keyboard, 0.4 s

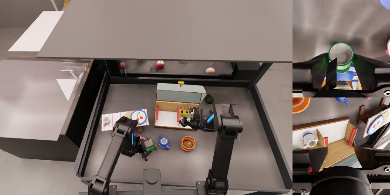R 221 1000 492, -52 72 46, -83 -56 -5, 63. L -8 1195 386, 63 74 23, -36 1 93, 40. Camera 1219, -2 82 57, 100 2 0

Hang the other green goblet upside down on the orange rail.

R> a41 r7 s37 k8 q2 j8 L> a2 r17 s2 j1 x13
